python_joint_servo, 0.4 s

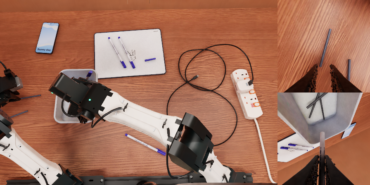R joints 63 125 112 -44 25 -109, 321 199 168, 62 23 -75, 15 91 39, 8. L joints 44 135 109 -75 22 115, 333 487 40, 13 -41 -90, -93 -37 3, 19. Camera 7 24 905, 35 -1 -93, -3 -100 0
right.servo_j([1.101, 2.177, 1.946, -0.770, 0.444, -1.909])
right.gripper.move(0.008)
left.servo_j([0.777, 2.360, 1.895, -1.313, 0.391, 2.006])
left.gripper.move(0.019)

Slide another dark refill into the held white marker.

right.servo_j([1.108, 2.184, 1.964, -0.782, 0.458, -1.915])
right.gripper.move(0.002)
left.servo_j([0.784, 2.363, 1.911, -1.309, 0.391, 2.014])
